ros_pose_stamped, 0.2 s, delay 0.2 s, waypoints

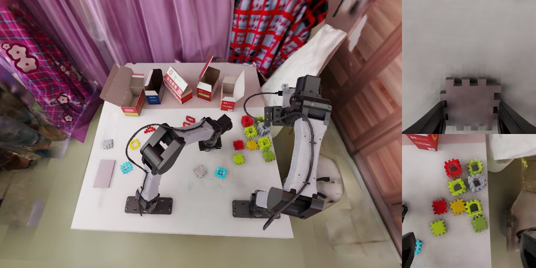R 278 -272 294, 44 1 -90, 2 -100 0, 98. L 285 -22 14, 16 3 -99, 14 -99 -1, 50. Camera -140 3 944, 47 1 -88, 4 -100 0
right_pose: {position: {x: 0.2777, y: -0.2722, z: 0.2936}, orientation: {x: -0.974, y: -0.008, z: -0.228, w: 0.001}}
right_gripper: {position: 0.0982}
left_pose: {position: {x: 0.2852, y: -0.0216, z: 0.0140}, orientation: {x: -0.994, y: -0.072, z: -0.083, w: 0.009}}
left_gripper: {position: 0.0500}

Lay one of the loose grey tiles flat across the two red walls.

right_pose: {position: {x: 0.2776, y: -0.2721, z: 0.2938}, orientation: {x: -0.973, y: -0.008, z: -0.229, w: 0.001}}
left_pose: {position: {x: 0.2920, y: -0.0164, z: 0.0393}, orientation: {x: -0.994, y: -0.070, z: -0.084, w: 0.010}}
left_gripper: {position: 0.0466}
